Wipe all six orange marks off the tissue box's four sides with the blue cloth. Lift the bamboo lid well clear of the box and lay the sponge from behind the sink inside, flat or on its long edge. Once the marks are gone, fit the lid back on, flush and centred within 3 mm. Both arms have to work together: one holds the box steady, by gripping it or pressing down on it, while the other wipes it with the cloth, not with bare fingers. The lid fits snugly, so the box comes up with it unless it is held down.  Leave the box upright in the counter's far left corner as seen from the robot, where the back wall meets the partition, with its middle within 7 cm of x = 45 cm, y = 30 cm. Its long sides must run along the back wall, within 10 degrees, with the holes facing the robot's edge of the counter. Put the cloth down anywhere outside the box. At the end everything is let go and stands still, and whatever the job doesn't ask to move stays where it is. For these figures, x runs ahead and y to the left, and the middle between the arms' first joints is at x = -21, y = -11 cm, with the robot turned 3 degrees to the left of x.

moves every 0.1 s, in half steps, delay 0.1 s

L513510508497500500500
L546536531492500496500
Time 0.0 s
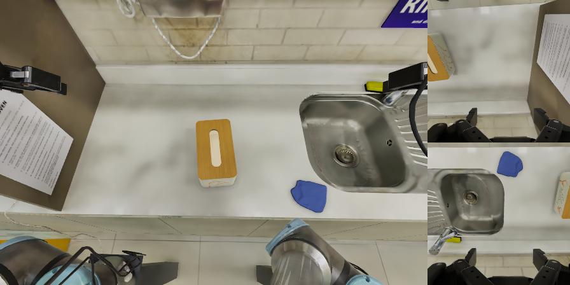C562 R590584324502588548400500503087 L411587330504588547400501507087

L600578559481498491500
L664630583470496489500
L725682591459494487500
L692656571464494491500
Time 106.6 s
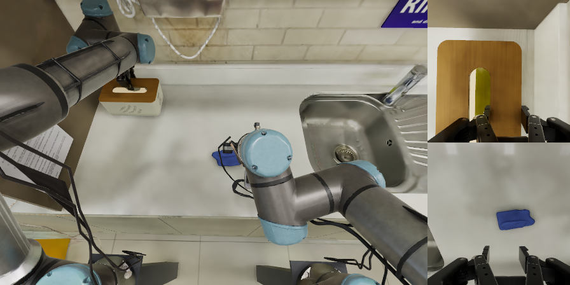C562 R520649326503588547400500504050 L412669409497600503502497600055

L497470500
L496458498
L497450500
L497448492
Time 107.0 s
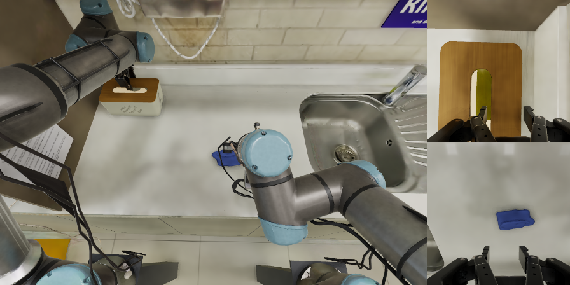C562 R520649326503588547400500504050 L412667409497600502502498600060

L498448487
L497450482
L497450478
L497452475
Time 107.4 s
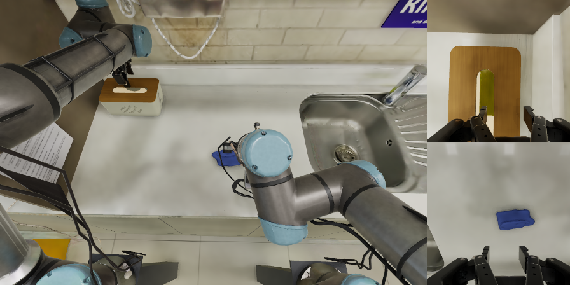C562 R520649326503588547400500504050 L412662408497600503501497600060

L498452472
L499454474
L499462478
L498470484
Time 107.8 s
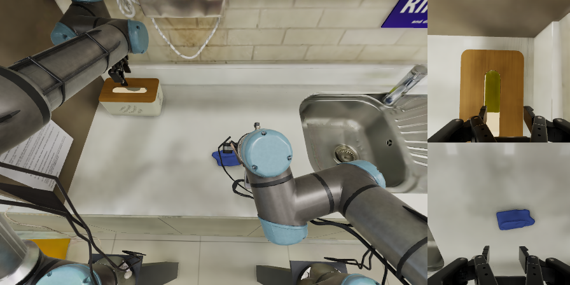C562 R520649326503588547400500504050 L412657405497600503501497600060

L499480488
L500486493
L499490496
L499494498
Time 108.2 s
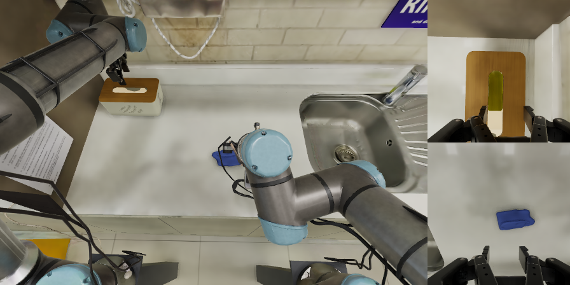C562 R520649326503588547400500504050 L412654403497600503501497600060

L499494498
L499496498
hold
hold
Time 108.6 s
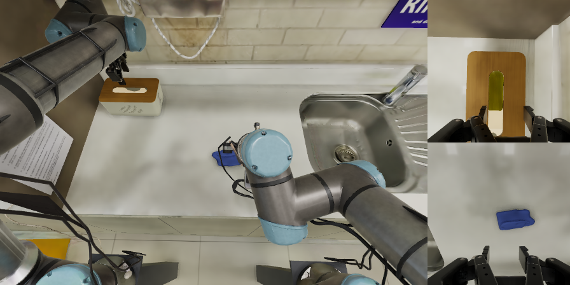C562 R520649326503588547400500504050 L412654403497600503501497600060

hold
hold
hold
hold
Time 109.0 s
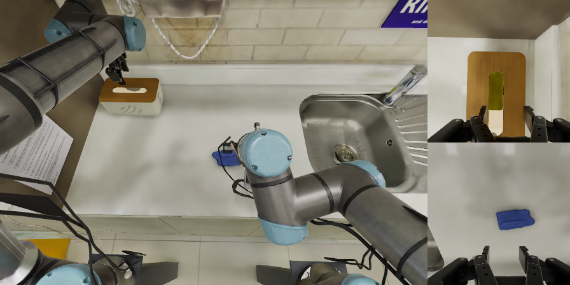C562 R520649326503588547400500504050 L412654403497600503501497600060

hold
hold
hold
hold
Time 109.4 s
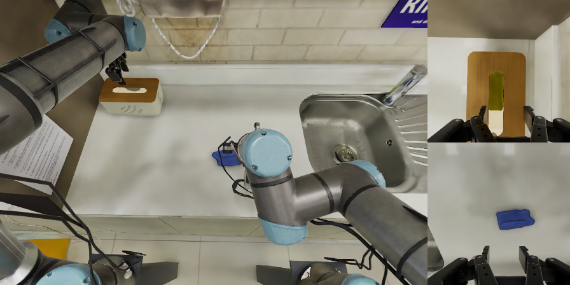C562 R520649326503588547400500504050 L411654403497600503501497600060

hold
hold
hold
hold
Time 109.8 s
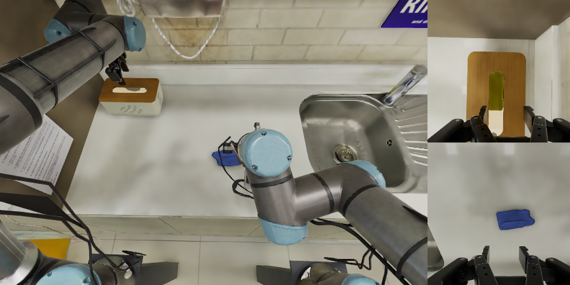C562 R520649326503588547400500504050 L411654403497600503501497600060

done
